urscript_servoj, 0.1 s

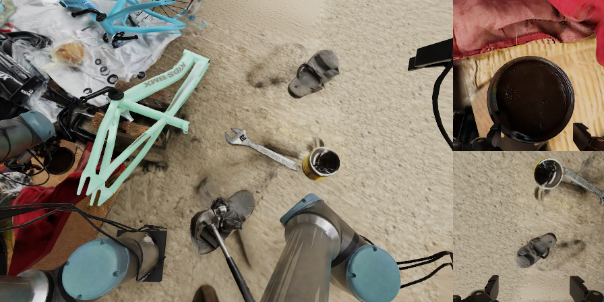R joints 44 -127 111 -95 -70 -40, 374 -362 432, 49 -1 -87, 3 100 1, 88. L joints 125 -74 126 -143 -93 -25, 316 664 16, 4 -3 -100, -86 50 -5, 88. Camera 86 7 762, 33 2 -94, 2 -100 -1
servoj([0.7688, -2.2210, 1.9349, -1.6591, -1.2162, -0.7042]) # right
rq_move(0) # right
servoj([2.1763, -1.2874, 2.1909, -2.4938, -1.6159, -0.4371]) # left
rq_move(0) # left

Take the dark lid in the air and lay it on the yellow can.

servoj([2.1723, -1.2796, 2.1828, -2.4939, -1.6151, -0.4412]) # left
